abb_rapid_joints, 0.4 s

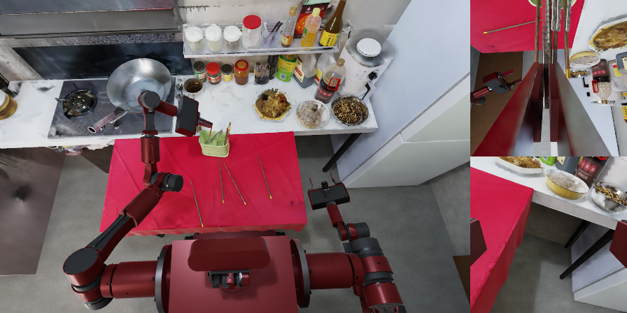R joints 74 -65 -81 -126 18 44 -8, 386 -423 131, 92 0 -40, 13 -95 28, 92. L joints -145 -111 85 -69 -37 110 -116, 611 88 290, -4 -78 -63, 100 -7 2, 4. Camera 18 -21 1273, 40 0 -92, -4 -100 -2
T_ROB_R: MoveAbsJ [74.3,-65.0,-80.9,-126.1,18.2,44.2,-7.6], vmax, fine, tool0;
T_ROB_R: g_MoveTo 91.6;
T_ROB_L: MoveAbsJ [-145.2,-111.1,85.2,-68.8,-36.9,109.7,-116.4], vmax, fine, tool0;
T_ROB_L: g_MoveTo 3.9;

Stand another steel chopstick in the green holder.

T_ROB_L: MoveAbsJ [-140.2,-111.9,89.5,-67.9,-32.1,105.8,-113.5], vmax, fine, tool0;
T_ROB_L: g_MoveTo 0.0;
